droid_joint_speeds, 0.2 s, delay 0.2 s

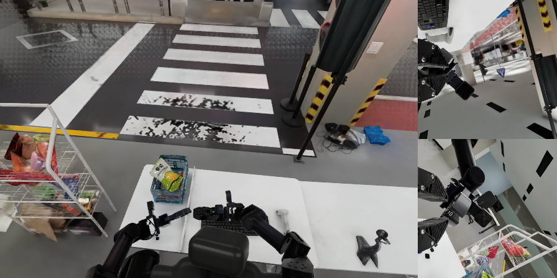R joints -38 -26 64 -75 -61 7 53, 385 116 232, -10 100 0, 86 8 -51, 24. L joints 3 41 -7 -88 87 48 -49, 393 160 240, 43 -90 11, -29 -2 96, 9. Camera -101 31 1332, 69 3 -72, 6 -100 2

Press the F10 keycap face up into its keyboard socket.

[0.05, 0.08, 0.01, 0.18, 0.44, -0.67, 0.04, 0.75, -0.05, 0.03, 0.05, 0.15, 0.86, 0.48, 0.87, 1.00]
